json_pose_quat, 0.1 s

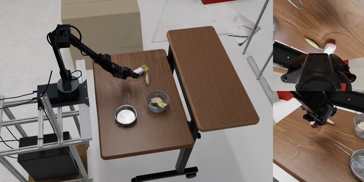R 309 29 86, 64 28 -71, -56 81 -19, 50. Camera 166 -815 1091, 11 59 -80, 98 -19 0
{"arm": {"position": [0.309, 0.029, 0.086], "rotation": [0.378, -0.309, 0.872, 0.026], "gripper": 0.050}}

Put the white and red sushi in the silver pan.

{"arm": {"position": [0.310, 0.047, 0.080], "rotation": [0.406, -0.277, 0.869, 0.053], "gripper": 0.051}}
